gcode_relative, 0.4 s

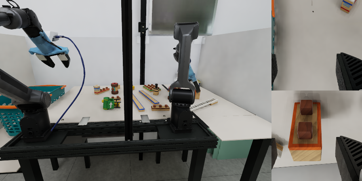R 290 -517 63, -11 -48 -87, 98 -20 -1, 60. L 218 272 235, 66 -7 -75, -9 -100 1, 59. Camera -494 -54 318, 95 -8 -31, -9 -100 0

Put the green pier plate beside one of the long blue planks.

T1 G91 G1 X-1.1 Y-0.6 Z-1.2 A0.0 B0.2 C-0.1 S59.9
T2 G91 G1 X0.0 Y0.0 Z0.0 A0.0 B0.0 C0.0 S60.3
